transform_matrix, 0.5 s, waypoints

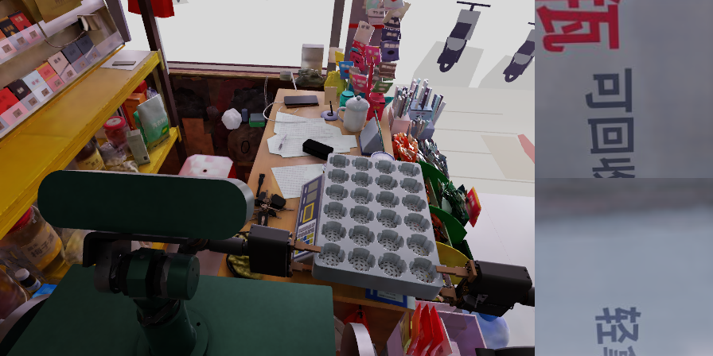R 324 -426 125, 10 99 -1, 0 1 100, 72. L 350 -160 127, -10 -99 0, 0 0 100, 72. Base. Camera -80 -110 772, 73 9 -68, 11 -99 -2
right matrix: -0.995 -0.002 0.102 0.324 0.102 0.007 0.995 -0.426 -0.003 1.000 -0.007 0.125; gripper: 0.072
left matrix: 0.995 -0.003 -0.101 0.350 -0.101 0.002 -0.995 -0.160 0.003 1.000 0.002 0.127; gripper: 0.072
base: 0.000 0.000 0.000

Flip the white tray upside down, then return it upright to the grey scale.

right matrix: -0.995 -0.002 0.102 0.324 0.102 0.007 0.995 -0.421 -0.002 1.000 -0.007 0.124
left matrix: 0.995 -0.009 -0.102 0.349 -0.102 0.006 -0.995 -0.166 0.010 1.000 0.005 0.129
